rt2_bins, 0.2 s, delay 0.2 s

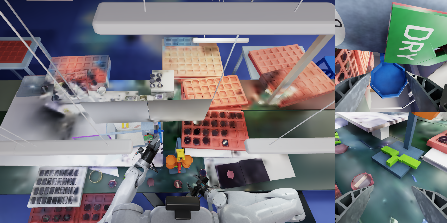R 233 -101 56, 58 56 -59, 71 -71 2, 61. L 432 94 234, 85 -52 10, -2 15 99, 57. Camera 30 56 1284, 49 0 -87, 1 -100 1

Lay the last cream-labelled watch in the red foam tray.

0 122 134 127 128 129 129 67 128 128 128 128 128 128 205
